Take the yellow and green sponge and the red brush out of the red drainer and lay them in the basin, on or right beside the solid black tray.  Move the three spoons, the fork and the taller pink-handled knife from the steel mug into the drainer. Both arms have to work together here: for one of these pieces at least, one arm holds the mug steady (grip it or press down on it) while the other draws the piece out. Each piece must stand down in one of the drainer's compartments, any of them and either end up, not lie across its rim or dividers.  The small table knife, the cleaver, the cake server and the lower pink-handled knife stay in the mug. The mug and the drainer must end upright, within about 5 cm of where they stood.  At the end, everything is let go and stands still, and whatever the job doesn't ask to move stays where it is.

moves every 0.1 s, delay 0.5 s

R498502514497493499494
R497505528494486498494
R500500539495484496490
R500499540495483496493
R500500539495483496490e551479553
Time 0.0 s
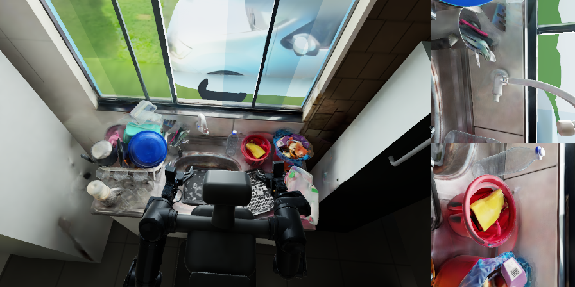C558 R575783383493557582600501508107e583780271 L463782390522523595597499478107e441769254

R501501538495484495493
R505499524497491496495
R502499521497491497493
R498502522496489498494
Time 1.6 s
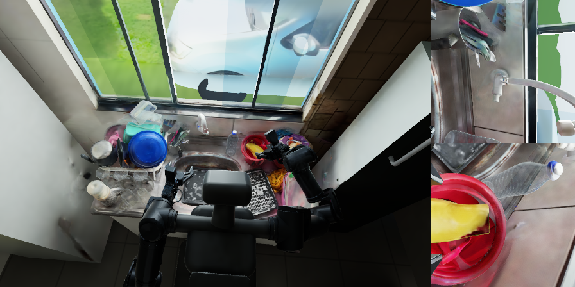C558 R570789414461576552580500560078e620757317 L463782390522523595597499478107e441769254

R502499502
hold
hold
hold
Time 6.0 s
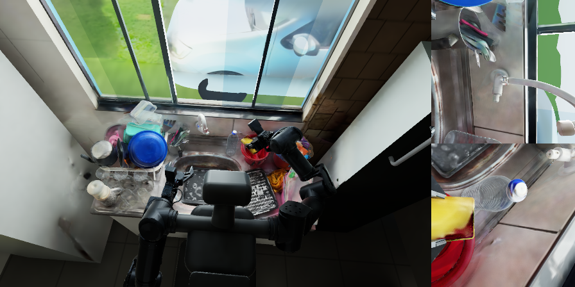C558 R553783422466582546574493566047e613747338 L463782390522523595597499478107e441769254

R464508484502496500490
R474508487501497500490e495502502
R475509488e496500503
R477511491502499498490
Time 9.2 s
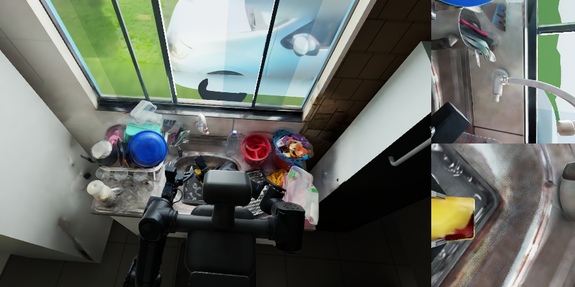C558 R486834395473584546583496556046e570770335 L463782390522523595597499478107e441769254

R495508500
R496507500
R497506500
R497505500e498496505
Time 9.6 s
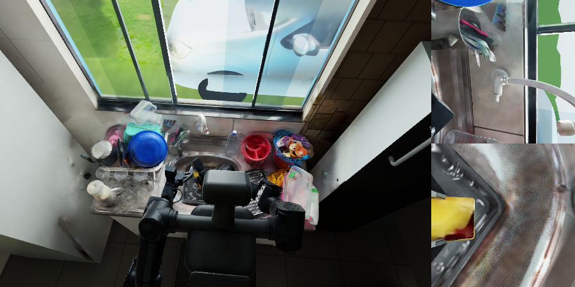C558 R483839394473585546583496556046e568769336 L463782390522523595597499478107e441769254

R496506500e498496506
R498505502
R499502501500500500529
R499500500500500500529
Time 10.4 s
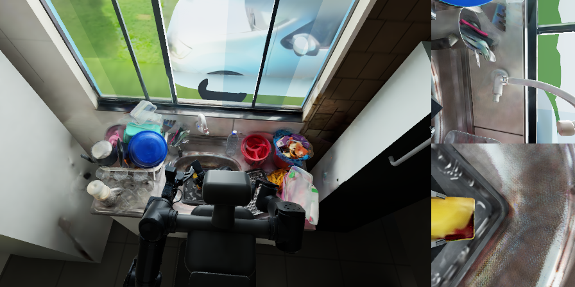C558 R481845394473585546583496556049e565768337 L463782390522523595597499478107e441769254

hold
hold
hold
hold
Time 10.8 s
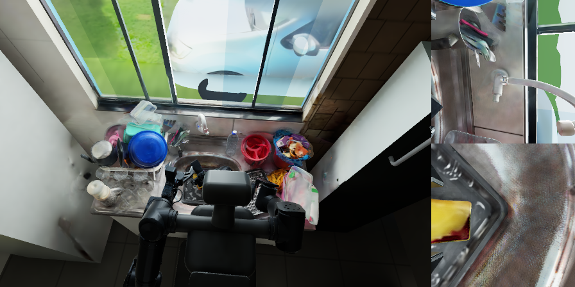C558 R480845395473585546583496556074e565768337 L463782390522523595597499478107e441769254

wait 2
R505482502
R510464505
R517453511502498500500
R523453511502495499500
R532456512503490498492
R537457514504487496492
R543458515504485495488
R542457514504483495492
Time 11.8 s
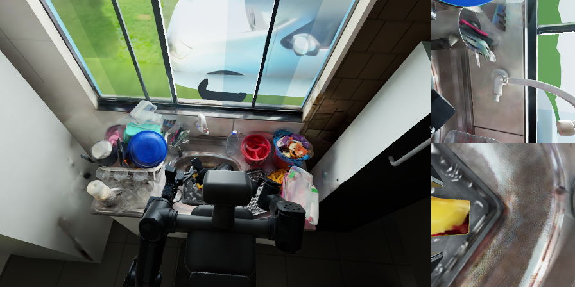C558 R483836395473585544582496557074e569766339 L463782390522523595597499478107e441769254

R546459516504484494489
R546461515504485494493
R548464516503488495489
R550466516502490495493
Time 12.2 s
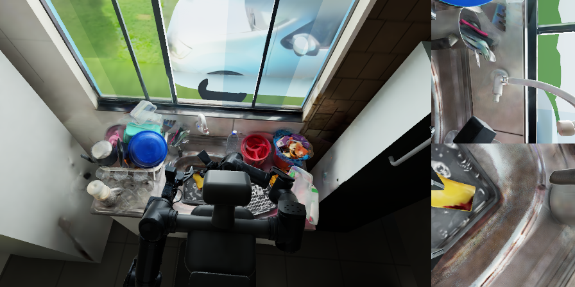C558 R495820398469586542572492569067e582759345 L463782390522523595597499478107e441769254

R546474514501494496490
R540480513500497497493
R535485510499497498500
R522490508
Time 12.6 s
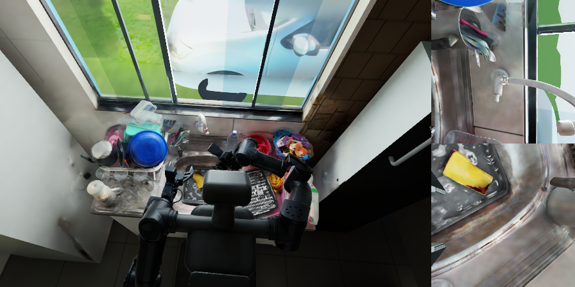C558 R509807402466586537555487582056e595746350 L463782390522523595597499478107e441769254

R524491508499500498495
R529492507497500498495
R538489513498501498500
R524493508
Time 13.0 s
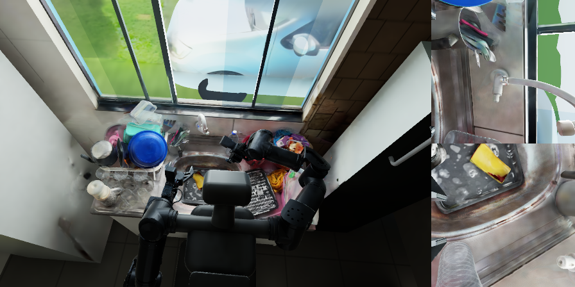C558 R527795407466588533545485588044e609732350 L463782390522523595597499478107e441769254

R524494508498503499495
R529495508496503499495
R539493513496504499500
R525496508498503499500
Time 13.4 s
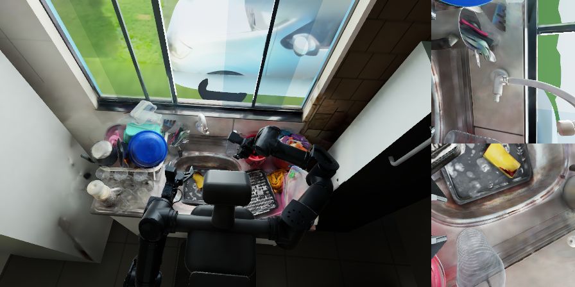C558 R538792411467590529543487589039e614726348 L463782390522523595597499478107e441769254

R525497508498504499500
R529497508496504499500
R538495512496505499500
R524496508498503500500
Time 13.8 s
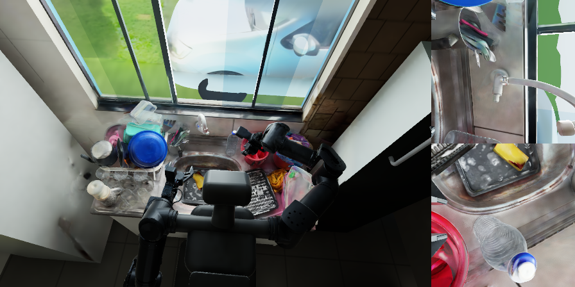C558 R546789414468591527545489589035e617722347 L463782390522523595597499478107e441769254

R525497508498503499492
R527498508496503499492
R529497510496504499495
R523498508497504499500e501500499
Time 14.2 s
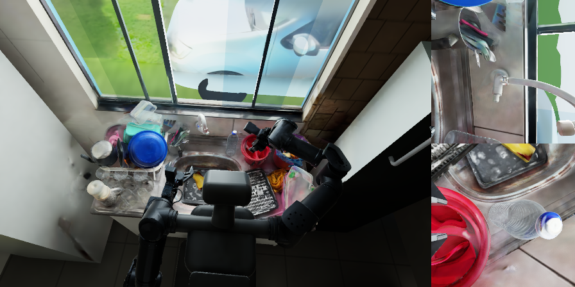C558 R557788417470593524549493587034e620719345 L463782390522523595597499478107e441769254

R514499504e501503499
R506505502
R506510503
R508511503
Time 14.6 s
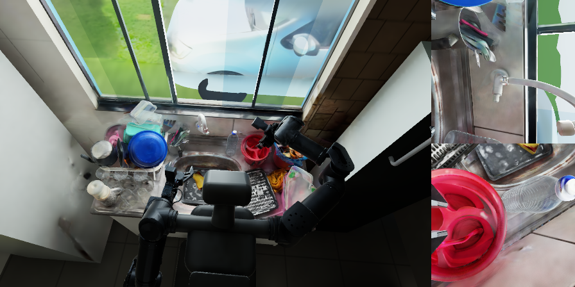C558 R569786421472594520553498585027e621716345 L463782390522523595597499478107e441769254

R506510501498501500500
R505508501
R504507502
R504507501
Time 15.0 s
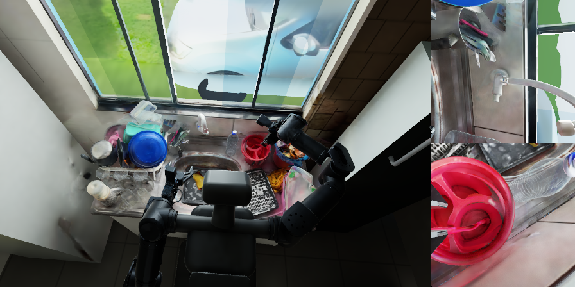C558 R574786424473594520556498583027e621716345 L463782390522523595597499478107e441769254

R504507501
R504507500
R502505499
R501504499
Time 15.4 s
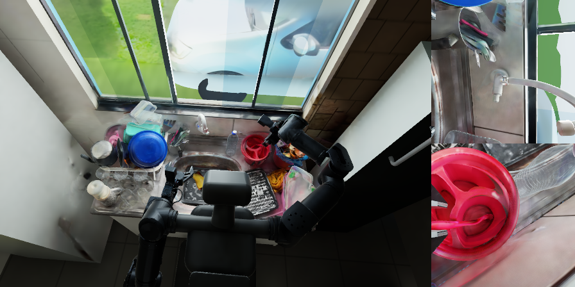C558 R577788426473595519557499582027e621716345 L463782390522523595597499478107e441769254

R501503499
R500503499
R500503498
R500502498
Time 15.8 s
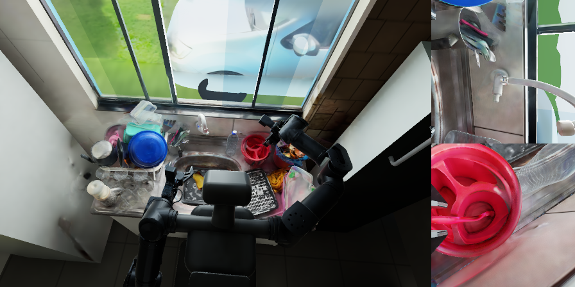C558 R578790426474595519557499582027e620717345 L463782390522523595597499478107e441769254

hold
hold
hold
R499506501
R498512502
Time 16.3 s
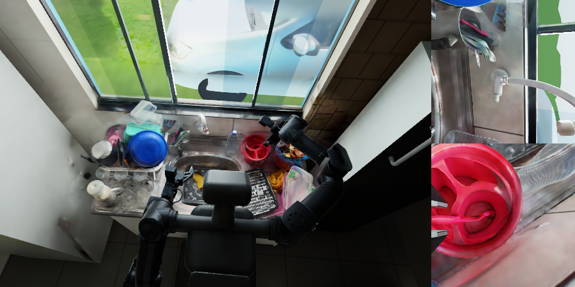C558 R578790426474595519557500582027e620717345 L463782390522523595597499478107e441769254

R497515503
R497513502
R497510502
R499505501
R499504501
R499505502
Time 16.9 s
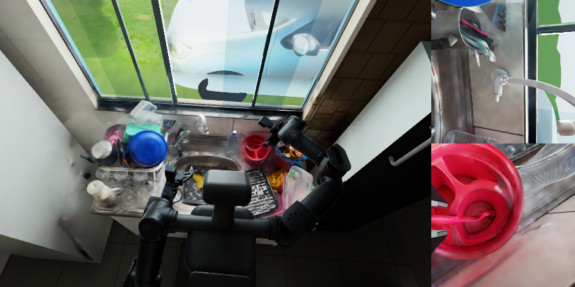C558 R578793427474595519556500583027e620718346 L463782390522523595597499478107e441769254

R498507502
R498507502
R498506501
R499503501500500500473
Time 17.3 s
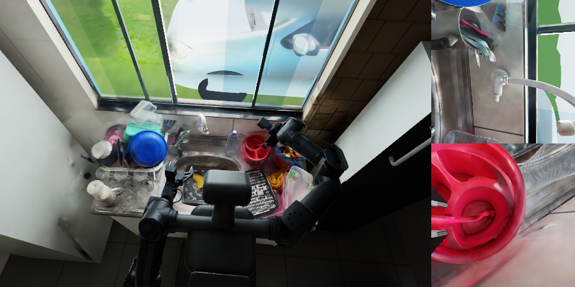C558 R577797427474595518556500583027e619720346 L463782390522523595597499478107e441769254

R500501501500500500473
R500500501500500500484
R499500500500500500489
R499500500500500500489
